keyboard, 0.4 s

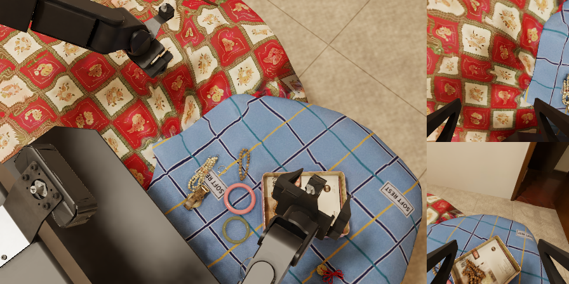R 211 990 243, 55 42 72, 82 -14 -55, 100. L -148 1077 567, 14 98 14, 73 -1 -69, 89. Camera 1285, 0 95 32, 100 0 0

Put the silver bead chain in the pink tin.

R> a61 f42 w56 k6 q11 j12 x1
